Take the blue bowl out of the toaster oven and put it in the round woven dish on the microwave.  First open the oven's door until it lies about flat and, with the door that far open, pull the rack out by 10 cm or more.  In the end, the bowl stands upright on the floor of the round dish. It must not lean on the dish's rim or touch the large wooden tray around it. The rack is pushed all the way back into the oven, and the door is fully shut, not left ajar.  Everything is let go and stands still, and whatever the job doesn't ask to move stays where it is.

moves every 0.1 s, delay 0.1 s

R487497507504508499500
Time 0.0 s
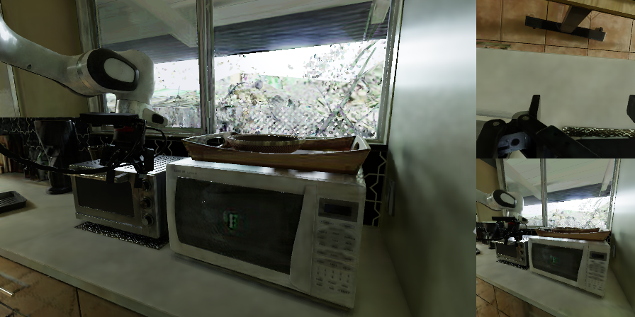C510 R427547396489597476405497530089e367469314

R473494514507515498500
R457491522513525496490
R445488526516531495490
R440486525518535494487
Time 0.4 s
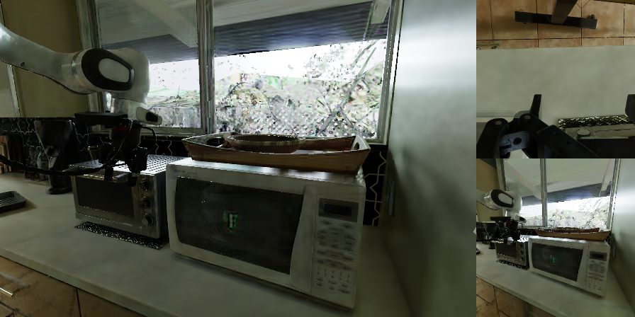C510 R420546401487598484410496544082e364469311

R439486523519537493495
R442487521520538493491
R444489519520538493500
R446490518520538494492
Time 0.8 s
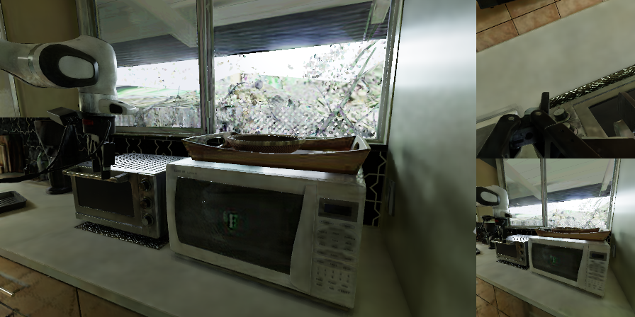C510 R403541411491600505430490571070e355471300

R449490517519538494495
R451491517519539494492
R453491518519539494495
R455491518520539494491
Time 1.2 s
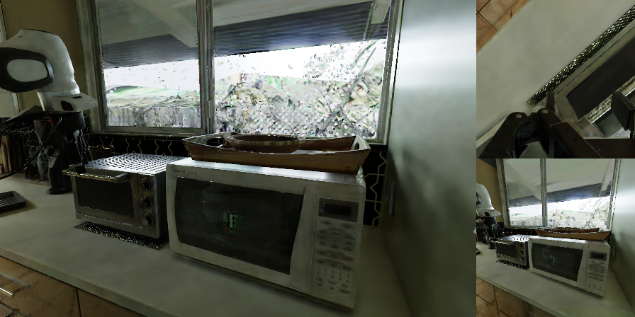C510 R386538419502597524459479589061e343477289

R456490519520540494495
R456489520520540494491
R456488521519540494495
R456488522519539494490
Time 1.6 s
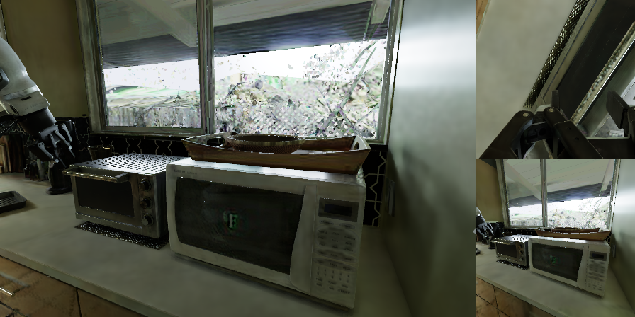C510 R370535426519591538493463593051e330485284

R456486524519538494494
R461485523517532495492
R466484522515528496500
R480488515509519498500
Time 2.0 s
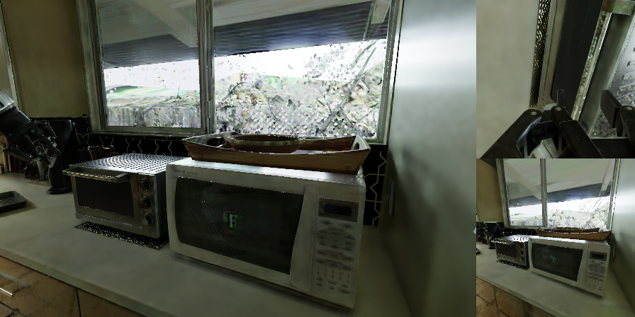C510 R355533432538582543520447583041e316494285

R491491508505512499500
R498494503502507500500
R499496501500504501500
R498497500500503502500
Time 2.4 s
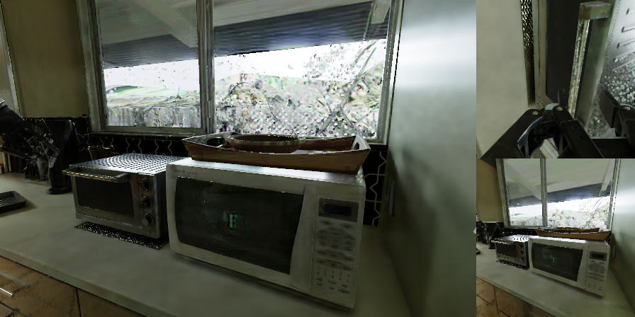C510 R352531435545578544527441576040e310499288

R497497500500503501500
R498497500
R499498500
hold
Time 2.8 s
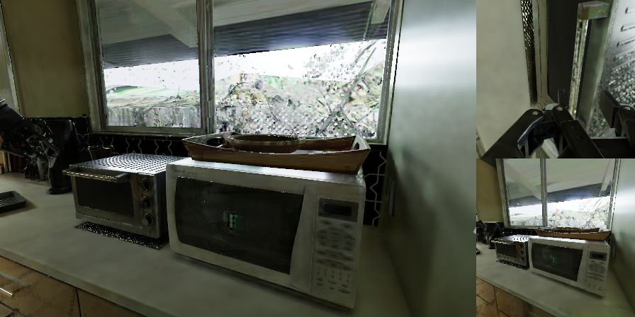C510 R352530435545578543530442576040e309499288

hold
hold
hold
hold
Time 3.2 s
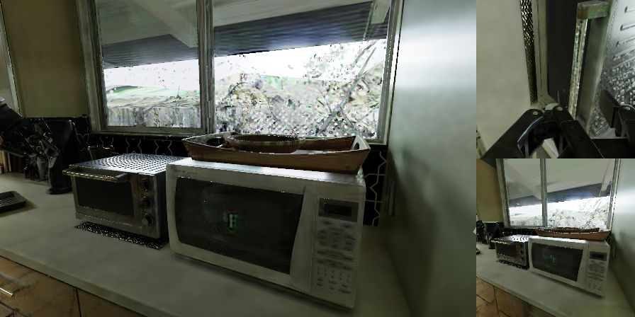C510 R352530435546578542530442575040e308500289

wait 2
R508512508
R516524517
R527540529501499500495
R535551539502498500495
R532554541503497500493
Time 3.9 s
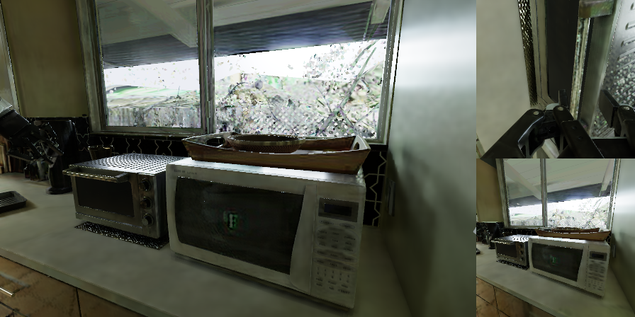C510 R356536439547578542531441575037e307500293

R525552539503496500500
R513539530502496501494
R505527522501496501500
R498514512501496501490
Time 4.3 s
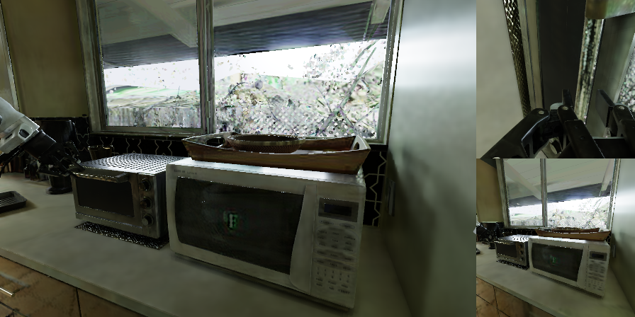C510 R364549447548576542531440574032e306497303

R494507506502496501494
R490505497503496501495
R488507489503496501500
R484513476506496499500
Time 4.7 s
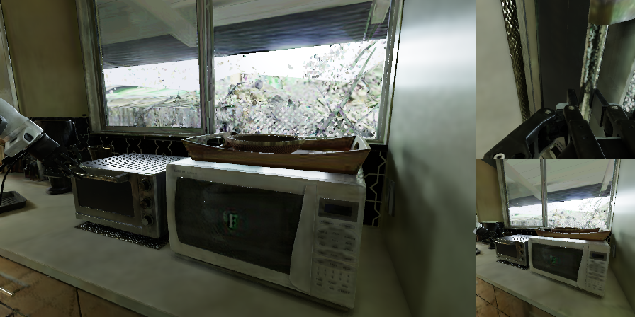C510 R365552449548576543530439574022e306497305

R480519464508497498500
R477529452510497497500
R477535444511498496500
R480542443512498494500
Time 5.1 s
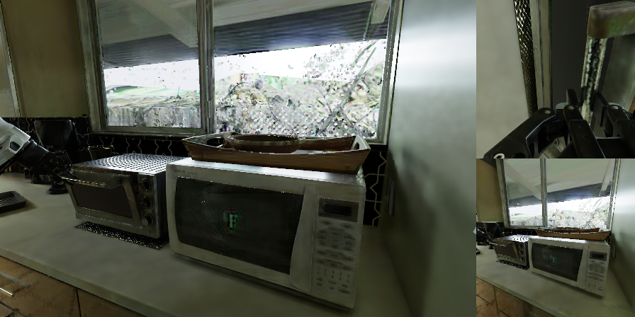C510 R359557442547574548529436571022e305501295

R485545445514499492500
R491546453516499491500
R495544460517499491500
R499540469515499492500
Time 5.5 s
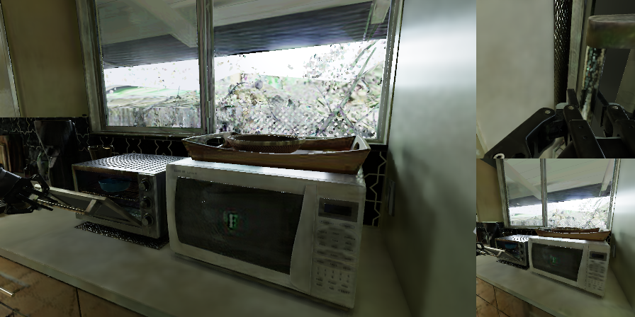C510 R352573427550567555526428564022e305512278

R500536476513499494500
R499530482510498496500
R496527486507497497500e503522483
R494524488505497498500e504517486
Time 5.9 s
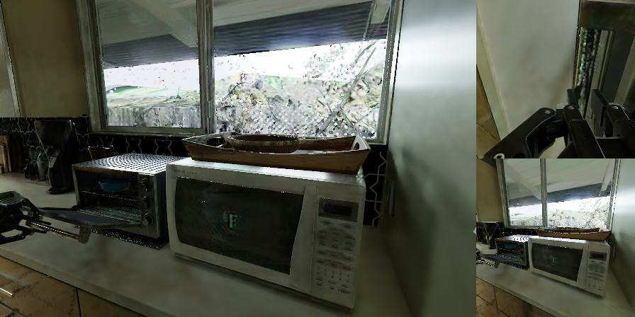C510 R352587419554559560523421557022e306522269

R493522490504497499500
R494519493504496499500
R494518495504496499500
R495516497504496499500e498507498
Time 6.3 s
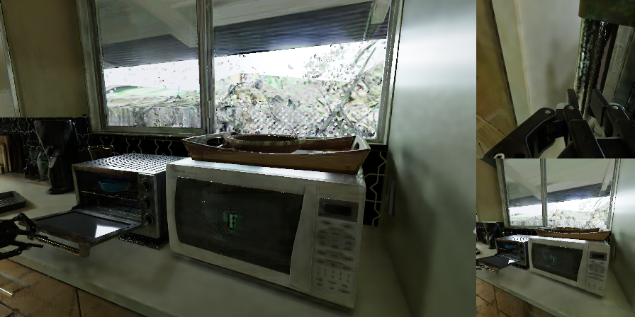C510 R351596416555558560523420556022e305526267

R496515499503496500500
R494507498503496500500
R492500495503496500500e509508486
R486488483500496501500e529507465
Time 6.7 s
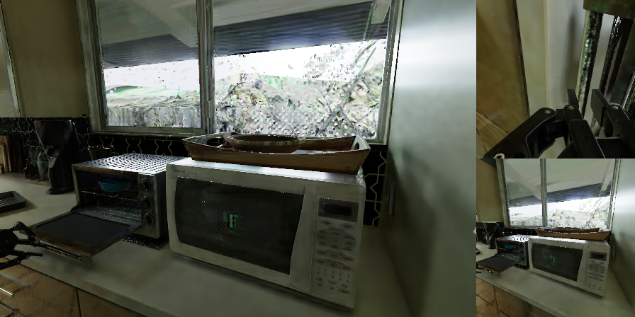C510 R351602414555557560523420555022e305528266

R481478470498496502500
R483454473495496502500
R488432481493495503500
R503427510494495501500
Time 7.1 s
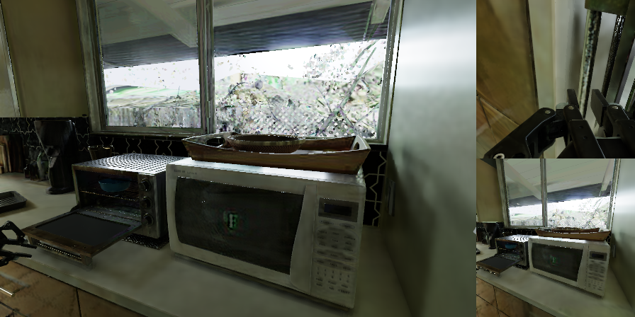C510 R347597408554561558526423558022e312529259

R517432536496496500500
R531448559500498497500e449479561
R536458575503499495500e437473585
R535467583505499495505
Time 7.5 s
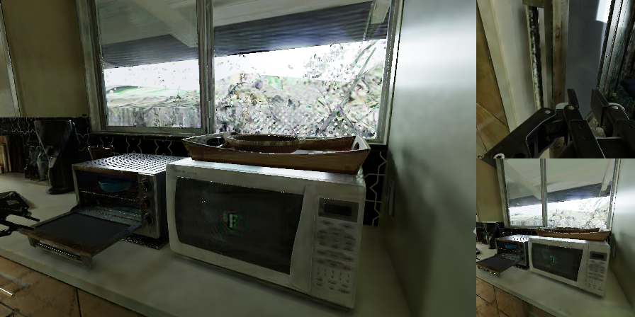C510 R351578416551563558525424560022e311526262

R530473584505498497505
R520481572504496499505
R511487560503495500500
R500494538501494501500
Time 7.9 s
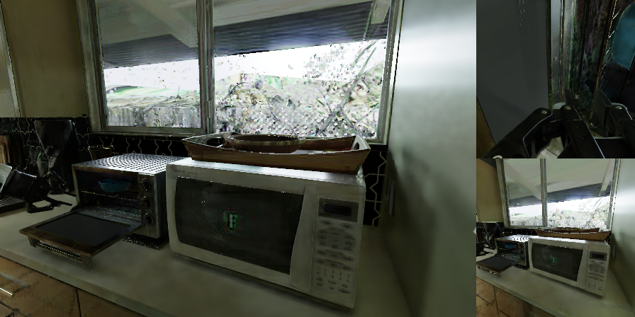C510 R364569438557556560523419554028e296520288

R491498521501494501500
R487499509500494501500e505488504
R486499504500494500500
R488499502500494500500
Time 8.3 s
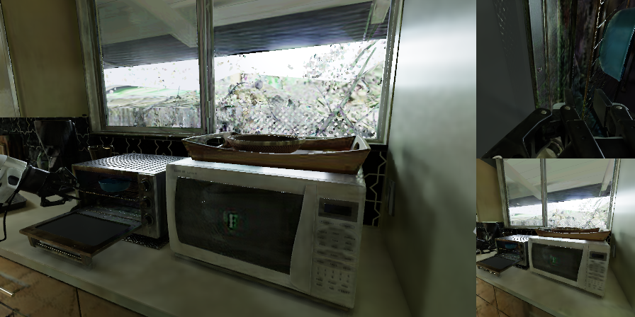C510 R366568445556556561524419554028e294516298

R490498502501495500500
R492499501501496500500
R495500500
hold
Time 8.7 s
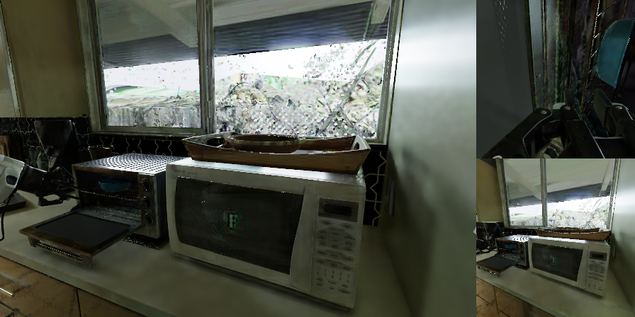C510 R363567445554556563521418554028e295515297

R502501498
R503501498
R502500499
hold
